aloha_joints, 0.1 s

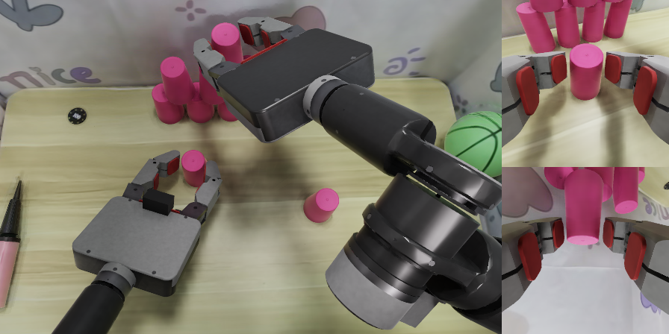R joints -66 114 -149 76 -22 -64 37, 630 20 239, 71 39 -59, -48 88 0, 59. L joints -64 -108 143 -92 64 45 -45, 484 89 69, 76 -27 -59, -34 -94 -1, 44. Camera 274 4 707, 30 -4 -95, -3 -100 3
[-1.123, -1.886, 2.497, -1.603, 1.125, 0.779, -0.782, 0.42, -1.143, 1.995, -2.606, 1.318, -0.389, -1.123, 0.653, 0.55]

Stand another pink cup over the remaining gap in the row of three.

[-1.125, -1.889, 2.501, -1.605, 1.119, 0.785, -0.777, 0.41, -1.151, 1.993, -2.614, 1.361, -0.387, -1.162, 0.647, 0.57]
